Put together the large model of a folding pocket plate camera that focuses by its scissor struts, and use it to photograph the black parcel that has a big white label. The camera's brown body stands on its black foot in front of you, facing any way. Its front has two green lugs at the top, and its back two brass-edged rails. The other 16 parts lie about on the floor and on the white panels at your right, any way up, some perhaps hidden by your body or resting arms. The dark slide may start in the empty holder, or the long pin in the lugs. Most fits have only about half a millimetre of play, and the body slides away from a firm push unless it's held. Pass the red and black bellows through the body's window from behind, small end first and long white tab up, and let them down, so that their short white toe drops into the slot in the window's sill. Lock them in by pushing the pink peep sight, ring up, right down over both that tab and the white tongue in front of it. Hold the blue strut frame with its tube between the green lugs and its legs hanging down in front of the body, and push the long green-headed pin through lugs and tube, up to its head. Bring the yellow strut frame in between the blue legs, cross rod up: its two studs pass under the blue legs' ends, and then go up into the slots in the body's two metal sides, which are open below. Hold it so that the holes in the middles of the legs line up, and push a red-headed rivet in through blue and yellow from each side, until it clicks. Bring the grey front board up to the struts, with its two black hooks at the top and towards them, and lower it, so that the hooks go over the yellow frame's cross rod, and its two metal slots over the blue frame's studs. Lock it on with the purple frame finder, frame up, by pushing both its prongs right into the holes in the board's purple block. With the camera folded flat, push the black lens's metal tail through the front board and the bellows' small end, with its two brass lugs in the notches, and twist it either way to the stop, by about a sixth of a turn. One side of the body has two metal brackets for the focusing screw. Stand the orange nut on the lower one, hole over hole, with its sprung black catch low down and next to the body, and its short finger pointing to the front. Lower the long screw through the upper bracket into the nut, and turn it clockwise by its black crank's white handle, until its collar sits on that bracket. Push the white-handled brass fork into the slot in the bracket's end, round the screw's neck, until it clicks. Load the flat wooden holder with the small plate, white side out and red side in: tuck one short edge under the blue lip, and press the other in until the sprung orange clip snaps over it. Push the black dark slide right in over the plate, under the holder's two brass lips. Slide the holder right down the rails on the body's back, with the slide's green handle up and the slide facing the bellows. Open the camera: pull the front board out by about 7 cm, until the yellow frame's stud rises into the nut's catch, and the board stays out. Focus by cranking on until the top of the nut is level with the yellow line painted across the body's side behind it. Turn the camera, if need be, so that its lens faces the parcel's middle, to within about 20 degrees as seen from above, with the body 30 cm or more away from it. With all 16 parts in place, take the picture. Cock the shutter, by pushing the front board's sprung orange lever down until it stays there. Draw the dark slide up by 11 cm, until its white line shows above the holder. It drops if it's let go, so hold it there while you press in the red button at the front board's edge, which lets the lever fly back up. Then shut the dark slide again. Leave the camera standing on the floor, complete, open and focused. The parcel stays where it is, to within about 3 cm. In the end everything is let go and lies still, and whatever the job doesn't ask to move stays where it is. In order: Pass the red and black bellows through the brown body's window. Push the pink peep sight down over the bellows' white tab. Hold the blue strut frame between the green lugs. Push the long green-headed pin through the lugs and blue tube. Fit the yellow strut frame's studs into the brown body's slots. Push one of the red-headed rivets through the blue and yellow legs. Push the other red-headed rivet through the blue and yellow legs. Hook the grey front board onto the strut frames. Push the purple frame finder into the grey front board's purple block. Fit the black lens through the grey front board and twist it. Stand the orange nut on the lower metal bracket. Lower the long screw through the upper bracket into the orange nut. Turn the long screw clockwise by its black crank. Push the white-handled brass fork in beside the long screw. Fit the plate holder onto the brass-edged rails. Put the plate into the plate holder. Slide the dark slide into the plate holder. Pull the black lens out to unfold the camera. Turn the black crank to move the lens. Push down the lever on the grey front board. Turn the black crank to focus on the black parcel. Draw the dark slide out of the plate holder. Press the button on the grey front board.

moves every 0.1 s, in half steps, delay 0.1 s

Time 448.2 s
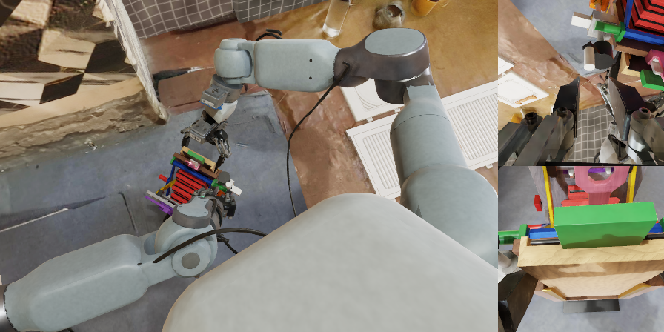C573 R465744323466574442414499550095e565650339 L483715304511585552404496526025e390640232

L507538514
L504522506e508502518
L502518505497500501500e506500517
L503518510
L503518510
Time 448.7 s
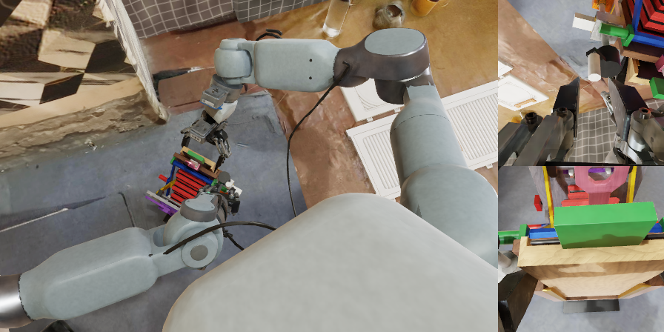C573 R465744323466574442414499550095e565650339 L485722307511585551404496526025e391642236

L501514503
L501512503
L502512505
L502514505
L503514503
